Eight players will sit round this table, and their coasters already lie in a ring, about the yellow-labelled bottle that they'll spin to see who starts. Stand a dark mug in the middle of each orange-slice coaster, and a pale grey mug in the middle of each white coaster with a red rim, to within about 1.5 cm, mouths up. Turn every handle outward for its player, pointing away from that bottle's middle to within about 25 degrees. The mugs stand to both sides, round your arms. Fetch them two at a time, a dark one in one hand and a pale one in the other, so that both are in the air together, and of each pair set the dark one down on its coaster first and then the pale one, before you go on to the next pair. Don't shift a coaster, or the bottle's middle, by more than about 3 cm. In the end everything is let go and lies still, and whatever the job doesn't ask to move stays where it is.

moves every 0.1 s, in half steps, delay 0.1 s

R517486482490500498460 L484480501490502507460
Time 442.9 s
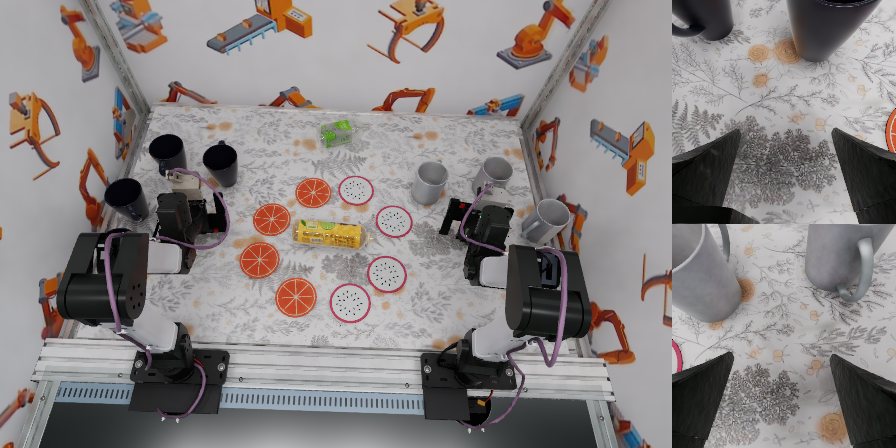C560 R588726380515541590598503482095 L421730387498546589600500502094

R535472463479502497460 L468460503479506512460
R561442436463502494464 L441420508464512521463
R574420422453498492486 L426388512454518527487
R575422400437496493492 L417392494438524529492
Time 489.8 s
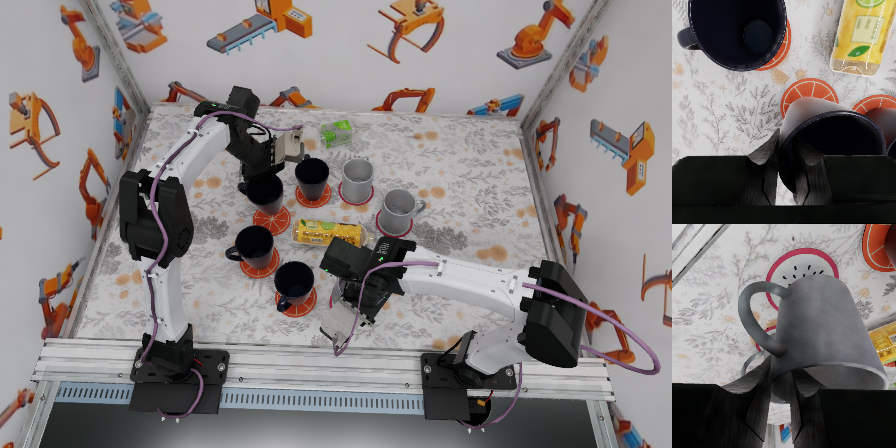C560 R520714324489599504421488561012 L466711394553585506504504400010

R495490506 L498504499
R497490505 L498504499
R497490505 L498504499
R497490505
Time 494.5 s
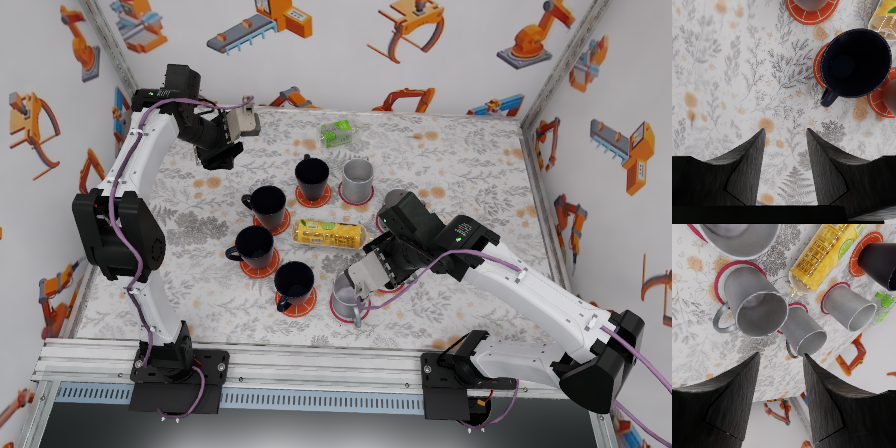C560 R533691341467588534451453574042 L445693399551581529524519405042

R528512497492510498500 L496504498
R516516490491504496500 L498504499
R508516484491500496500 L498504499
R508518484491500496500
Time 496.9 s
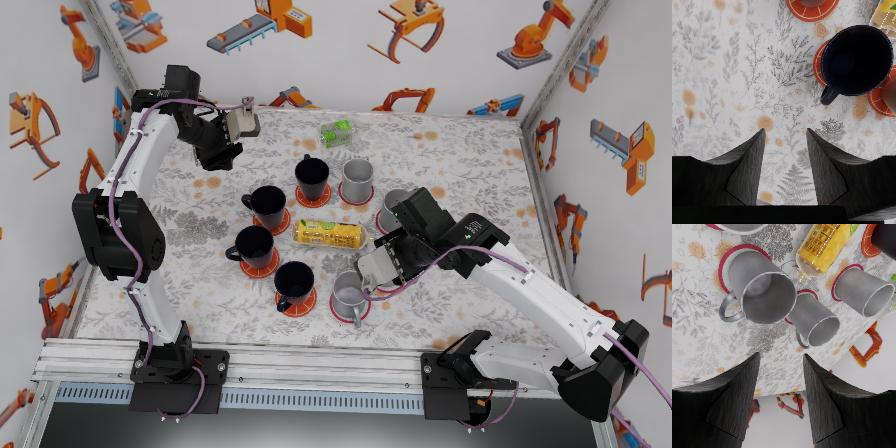C560 R538692342470589534455455578042 L444693399550582529525518405042

hold
hold
hold
hold
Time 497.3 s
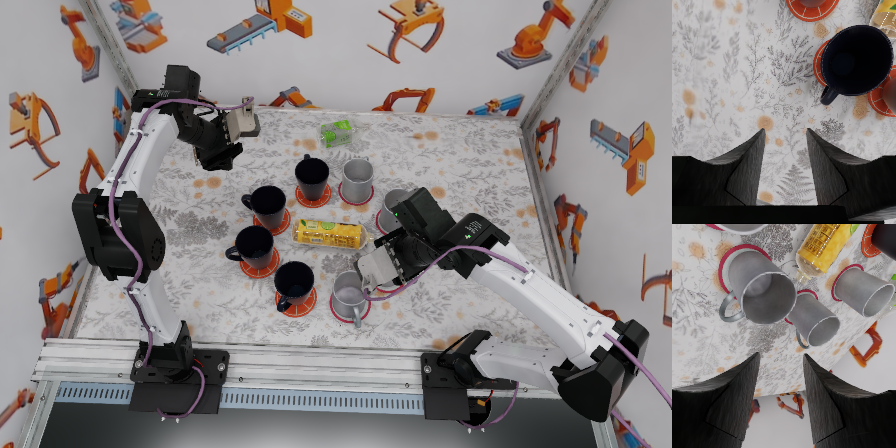C560 R538692342470589534455455578042 L444693399550582529525518405042

hold
hold
hold
hold
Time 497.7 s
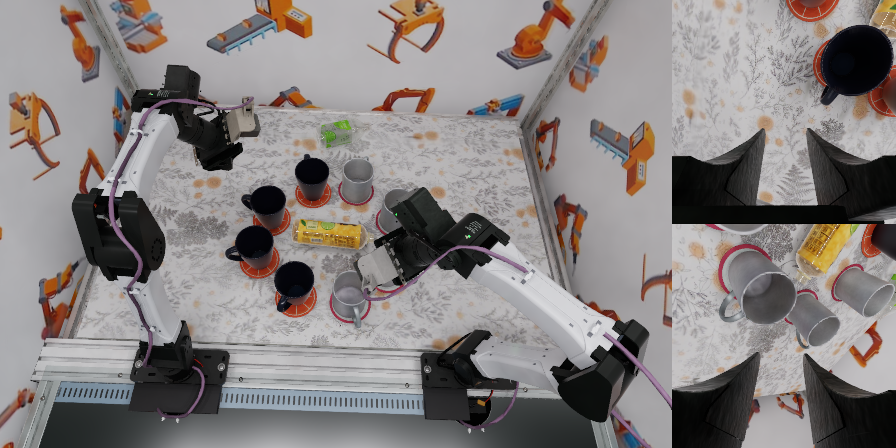C560 R538692342470589534455455578042 L444693399550582529525518405042

done
